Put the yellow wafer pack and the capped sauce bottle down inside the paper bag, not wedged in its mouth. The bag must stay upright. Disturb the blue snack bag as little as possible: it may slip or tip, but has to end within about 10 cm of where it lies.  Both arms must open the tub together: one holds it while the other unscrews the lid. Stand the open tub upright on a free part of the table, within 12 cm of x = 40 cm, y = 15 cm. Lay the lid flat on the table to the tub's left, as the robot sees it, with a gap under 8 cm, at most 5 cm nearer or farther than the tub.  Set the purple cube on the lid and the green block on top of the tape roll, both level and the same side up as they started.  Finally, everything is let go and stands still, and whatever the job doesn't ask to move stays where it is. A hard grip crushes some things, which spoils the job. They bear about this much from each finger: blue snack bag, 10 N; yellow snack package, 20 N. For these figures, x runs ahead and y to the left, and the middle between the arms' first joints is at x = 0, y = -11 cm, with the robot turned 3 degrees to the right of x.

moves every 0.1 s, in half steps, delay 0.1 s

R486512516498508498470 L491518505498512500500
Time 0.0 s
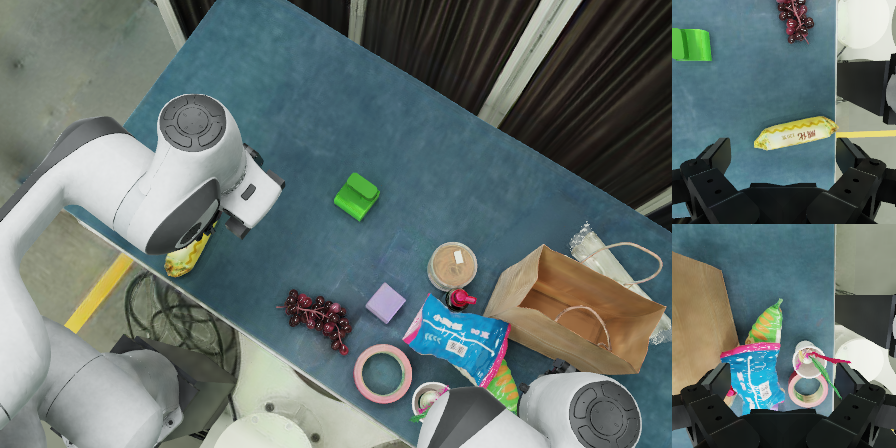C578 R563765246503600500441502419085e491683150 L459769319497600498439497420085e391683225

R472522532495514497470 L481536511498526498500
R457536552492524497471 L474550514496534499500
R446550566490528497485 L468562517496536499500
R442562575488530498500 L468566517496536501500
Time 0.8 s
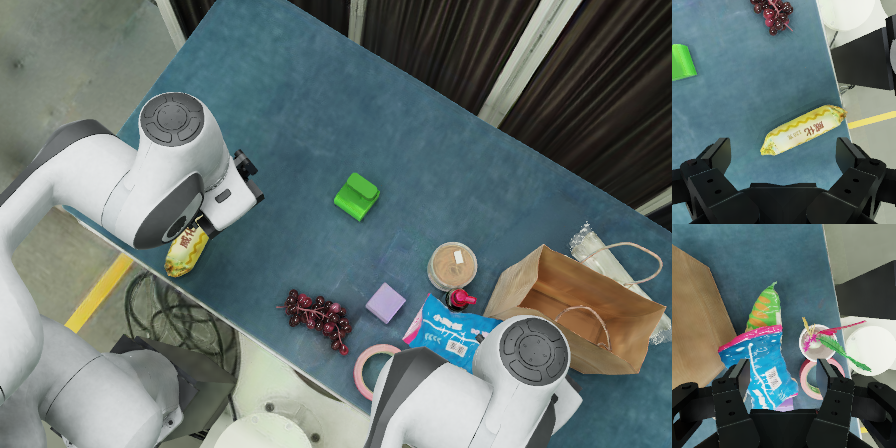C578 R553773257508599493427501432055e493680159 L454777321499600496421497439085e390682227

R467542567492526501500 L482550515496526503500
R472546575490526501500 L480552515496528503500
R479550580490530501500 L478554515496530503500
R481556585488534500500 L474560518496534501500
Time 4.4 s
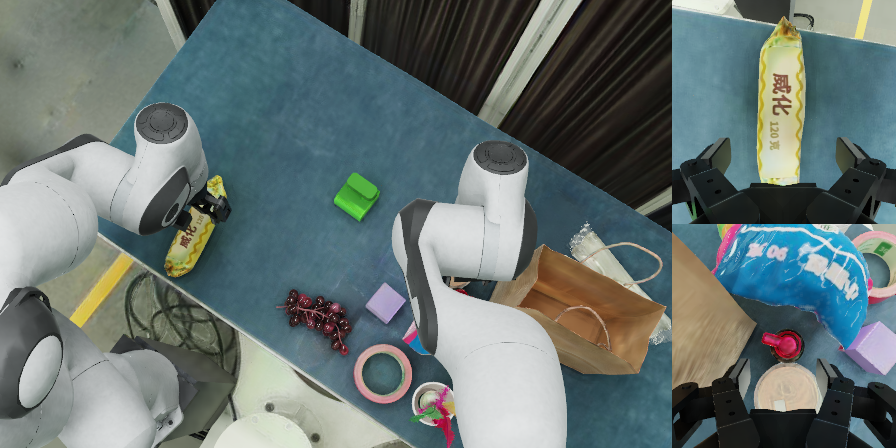C578 R553811297501594466400500497055e533687218 L436822330494599488409500541085e407675263

L500508498
hold
hold
L500496502
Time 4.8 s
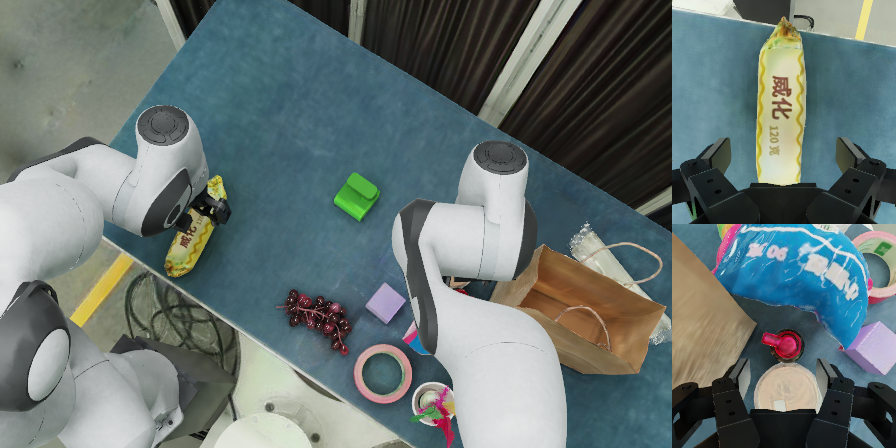C578 R553811297501594466400500497055e533687218 L436824330494599488409500541085e409676265

L500496502
L500496502
L502496502
L502496502
L502496502
L502496502
L502496502
R502512488498508500500 L501512496500502500500
R505526477496514501500 L501528490500504500500
R504536473496514501500 L498544486
R504544473496512503500 L494560483
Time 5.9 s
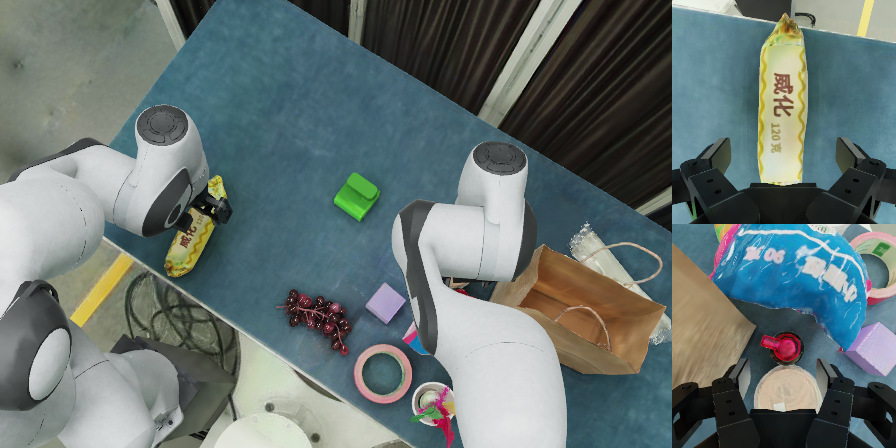C578 R553811296501594465400501498055e533687218 L436824330495599488409501541085e409676265

R503548477498510502500 L490568483
R502552486502508502500 L488572486497502506500
R501554490502506502500 L486570490499502506500
R501552490 L486566490499502506500
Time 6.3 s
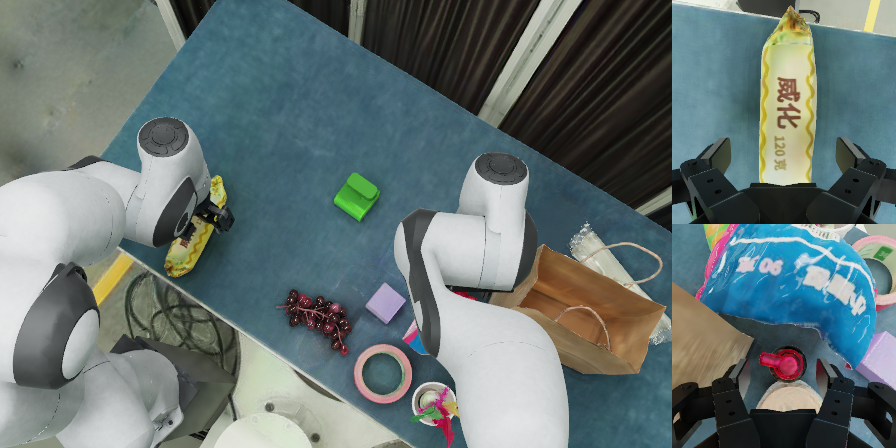C578 R553816292500593463400501502055e534688219 L436832328497599488409502542085e416677271

R503542494 L491550491499502506500
R504532497 L493532493499502506500
R506522501 L497518496
R506518503 L502510500
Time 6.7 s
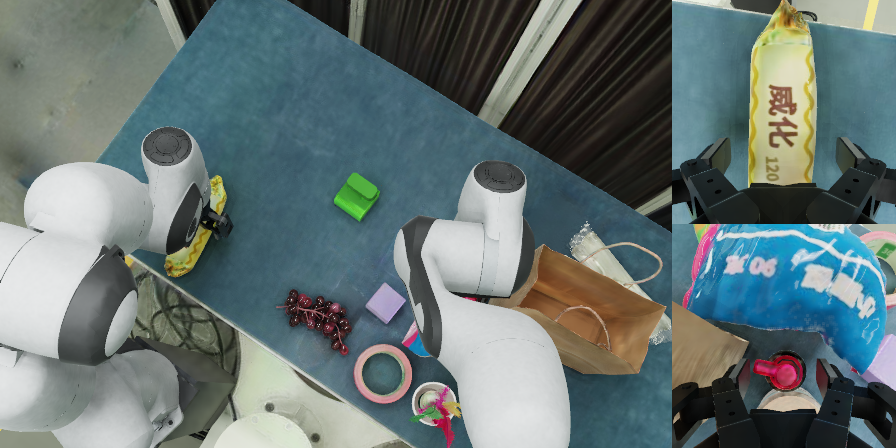C578 R552819291499593462400500503055e534689220 L435838327495599488409501542085e423679276

R506516503 L502506502500502502463
R506516503 L502506500500502502463
R504516501 L502506500498502502465
R502512502 L500506500498500502481
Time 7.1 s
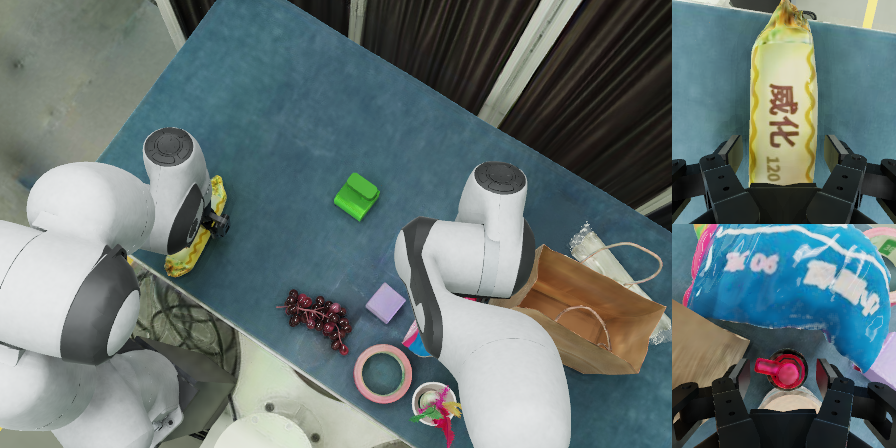C578 R553820291499593463400500503055e535689220 L435838327495599488410500543059e424679277

R500508502 L498506500
L496506501
L496506501
R502496502 L496504501
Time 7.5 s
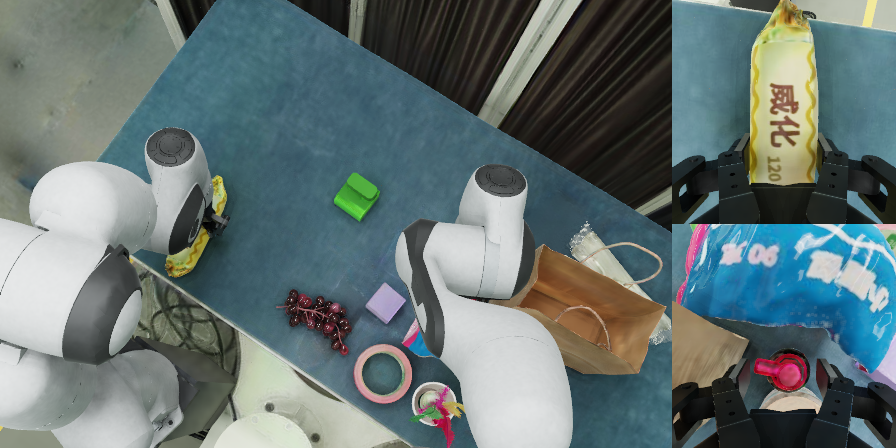C578 R553822291499593463400500504055e535690221 L436838327494599488410500543048e424679277

R502496502 L496504499
R502496502 L496502499
R500496502 L496502499
R500496502
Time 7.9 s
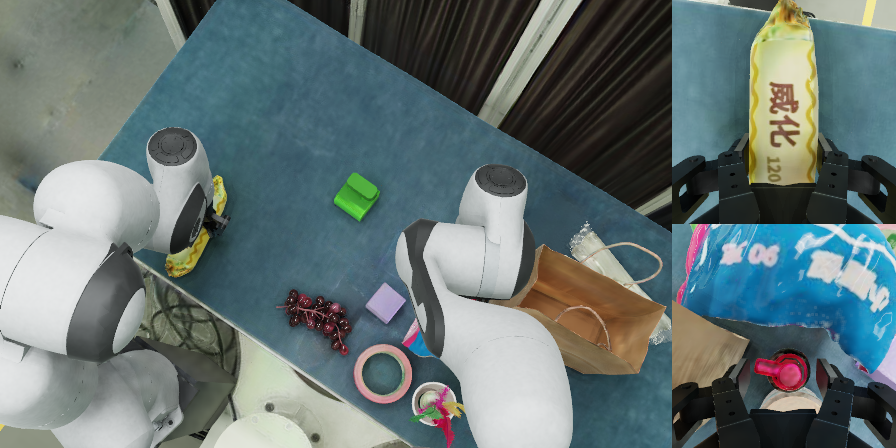C578 R553822291499593464400500504055e535690221 L436839327494599488410500543048e425680277

R500496502502500500463 L496478499
R500496500502500500463 L498454498
R500476500500500500464 L502424498
R498454498500500500478 L514394496497498496500
